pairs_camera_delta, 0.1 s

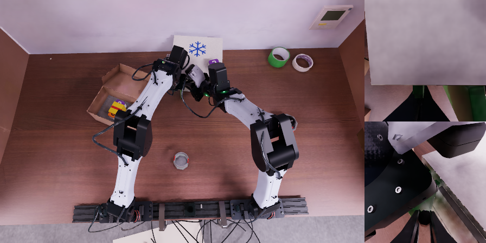R 20 -158 886, -69 -27 67, 57 -77 29, 15. L -38 -158 920, 1 2 100, 100 8 -2, 0. Camera 894, 0 -36 -93

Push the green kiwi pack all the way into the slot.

R: rotation rx=-0.1 ry=+0.0 rz=+0.1 grip=-15 | L: position x=+1 y=-16 z=-3 rotation rx=+1.5 ry=+0.5 rz=+0.6
